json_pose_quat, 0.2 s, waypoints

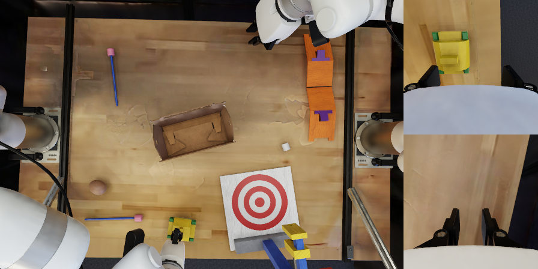R 284 -123 122, -6 34 -94, 98 18 0, 28. L -329 90 98, 0 0 -100, -99 14 0, 86. Camera -20 20 860, 3 0 -100, 2 -100 0
{"right": {"position": [0.284, -0.123, 0.122], "rotation": [0.134, -0.631, -0.756, -0.110], "gripper": 0.028}, "left": {"position": [-0.329, 0.090, 0.098], "rotation": [0.002, 0.657, -0.754, -0.001], "gripper": 0.086}}

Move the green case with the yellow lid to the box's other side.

{"right": {"position": [0.284, -0.124, 0.121]}, "left": {"position": [-0.305, 0.081, 0.076], "rotation": [-0.002, 0.660, -0.752, -0.002], "gripper": 0.087}}
